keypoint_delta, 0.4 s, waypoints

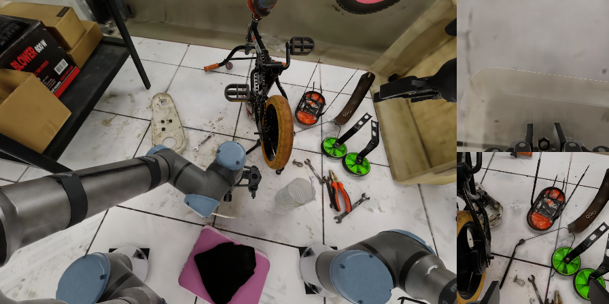R 390 321 309, -2 87 48, 100 2 2, 88. L 19 726 207, 0 100 0, -9 0 -100, 24. Camera 743, 2 89 45, 100 -3 0

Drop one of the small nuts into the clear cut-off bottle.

L495500501501500505500500496
